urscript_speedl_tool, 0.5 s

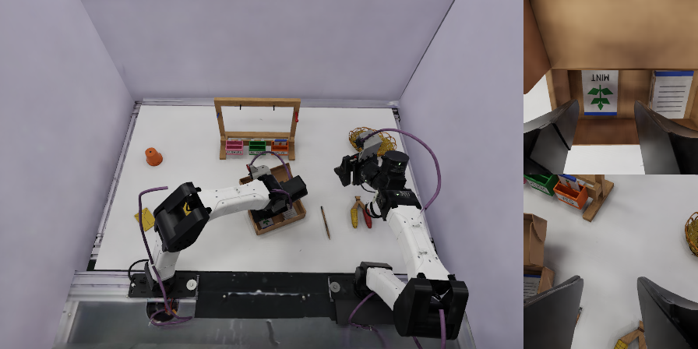R 268 774 477, -39 43 81, 90 0 43, 56. L 21 915 382, -15 89 43, 93 -2 37, 61. Camera 974, 1 87 50, 100 -1 0

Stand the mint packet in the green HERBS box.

speedl(in_tool([0.002, 0.001, 0.000, 0.00, 0.00, 0.00]), a=5) # right
rq_move(96) # right
speedl(in_tool([0.004, -0.001, 0.026, 0.00, -0.01, -0.01]), a=5) # left
rq_move(84) # left
